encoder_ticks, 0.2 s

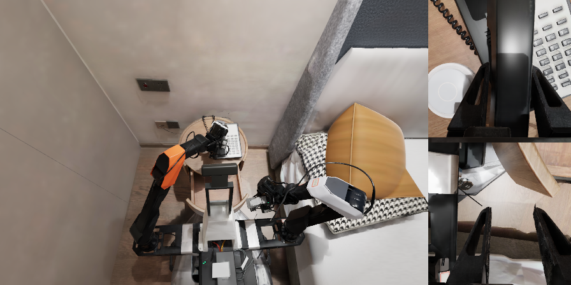R joints 52 72 -16 3 1 -49, 106 -182 154, 10 40 -91, 98 12 16, 40. L joints -50 125 -115 32 24 -15, 414 -25 246, 59 -25 -77, -39 -92 0, 37. Camera -99 28 1119, 50 -3 -87, -6 -100 0
2641,2867,1869,2081,2056,1488,40,1484,3465,744,2413,2322,1883,37

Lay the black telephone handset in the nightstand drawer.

2641,2867,1869,2081,2056,1488,40,1484,3462,746,2411,2320,1883,0
